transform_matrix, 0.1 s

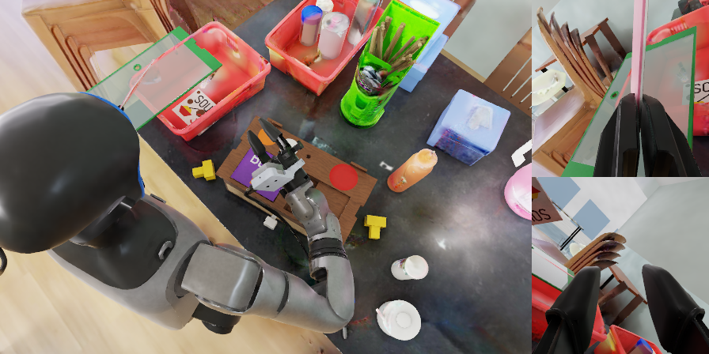R 257 -54 256, 42 86 30, 53 -50 68, 30. L 204 247 182, 99 6 -8, 1 -84 -55, 3. Camera -4 -202 809, 31 15 -94, 43 -90 -1
right matrix: -0.736 0.534 0.416 0.257 0.122 -0.499 0.858 -0.054 0.665 0.683 0.303 0.256; gripper: 0.030
left matrix: 0.100 0.007 0.995 0.204 -0.543 -0.837 0.060 0.247 0.834 -0.547 -0.080 0.182; gripper: 0.003

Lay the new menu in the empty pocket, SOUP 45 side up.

right matrix: -0.642 0.623 0.447 0.261 -0.005 -0.586 0.810 -0.048 0.766 0.518 0.379 0.259
left matrix: 0.041 -0.032 0.999 0.212 -0.377 -0.926 -0.014 0.236 0.925 -0.376 -0.050 0.195; gripper: 0.000
